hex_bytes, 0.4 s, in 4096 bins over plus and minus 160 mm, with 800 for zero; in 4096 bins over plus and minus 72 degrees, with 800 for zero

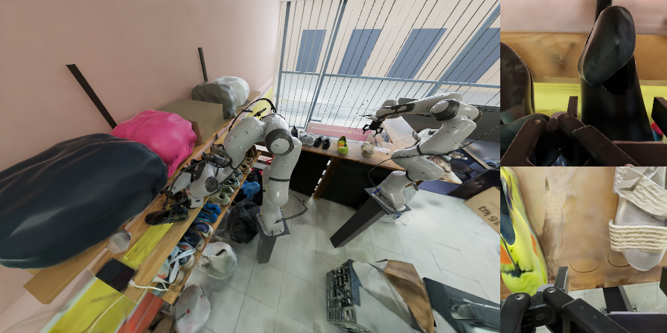R 1186 752 1252, 0 100 0, 87 0 -49, 89. L -422 713 503, -73 63 27, 34 0 94, 75. Camera 968, 0 69 73, 100 0 0

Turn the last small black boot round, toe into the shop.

80080080080080080000072B67A3BF84B8D0734264
